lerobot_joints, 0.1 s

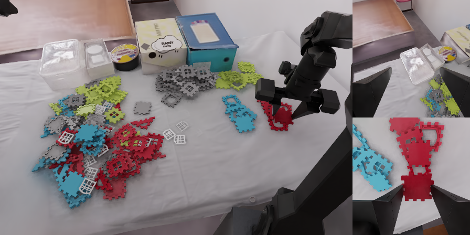R joints -10 101 73 -62 0 -4, 313 -394 68, 1 0 -100, -12 -99 -1, 43. L joints 1 70 73 -44 0 1, 353 345 278, 76 2 -65, 1 -100 -1, 86. Camera -97 -156 501, 63 9 -77, 15 -99 1
{"right_j1.pos": -10.4, "right_j2.pos": 101.0, "right_j3.pos": 73.4, "right_j4.pos": -61.5, "right_j5.pos": -0.3, "right_j6.pos": -3.9, "right_grip.pos": 49, "left_j1.pos": 1.2, "left_j2.pos": 70.1, "left_j3.pos": 73.1, "left_j4.pos": -43.7, "left_j5.pos": -0.1, "left_j6.pos": 1.0, "left_grip.pos": 100}

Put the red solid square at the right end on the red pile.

{"right_j1.pos": -10.3, "right_j2.pos": 102.2, "right_j3.pos": 74.5, "right_j4.pos": -61.3, "right_j5.pos": 0.1, "right_j6.pos": -3.4, "right_grip.pos": 36, "left_j1.pos": 1.2, "left_j2.pos": 70.1, "left_j3.pos": 73.1, "left_j4.pos": -43.7, "left_j5.pos": -0.1, "left_j6.pos": 1.0, "left_grip.pos": 100}
